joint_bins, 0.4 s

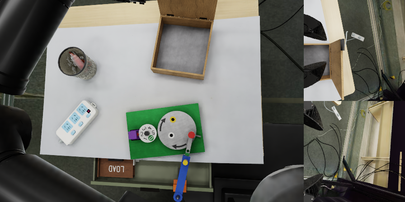R joints 8 -8 -19 -116 11 44 43, 486 -335 195, 79 22 -57, 27 -96 0, 92. L joints -59 68 -57 -103 118 60 44, 492 304 293, 43 -10 -90, -20 -98 1, 47. Camera 147 216 865, 10 17 -98, 3 -99 -17

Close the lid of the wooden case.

128 128 128 128 128 128 128 255 107 107 123 163 137 150 137 144
